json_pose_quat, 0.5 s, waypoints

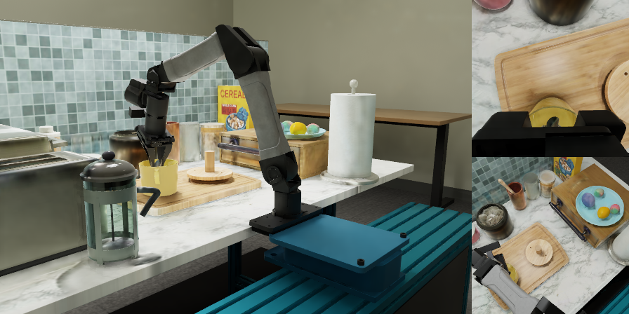R 380 95 91, 33 -8 -94, -27 -96 -1, 19. Camera -583 774 347, 68 -70 -19, -72 -70 0
{"arm": {"position": [0.380, 0.095, 0.091], "rotation": [0.018, 0.975, -0.136, 0.173], "gripper": 0.019}}

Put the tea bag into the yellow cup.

{"arm": {"position": [0.373, 0.091, 0.068], "rotation": [0.025, 0.978, -0.123, 0.167], "gripper": 0.016}}
